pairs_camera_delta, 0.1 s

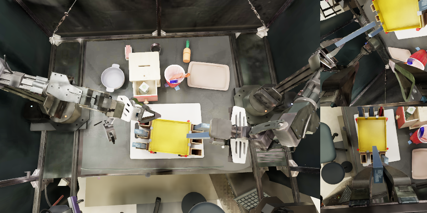R 170 91 585, -47 15 87, 11 -97 22, 12. L -23 20 609, 82 23 53, -47 -27 84, 65. Camera 925, 0 -25 -97

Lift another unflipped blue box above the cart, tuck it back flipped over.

R: position x=+5 y=+6 z=+15 rotation rx=-2.5 ry=+11.7 rz=-2.5 grip=-12 | L: position x=+2 y=+1 z=+6 rotation rx=-26.3 ry=-8.1 rz=-17.1 grip=+1
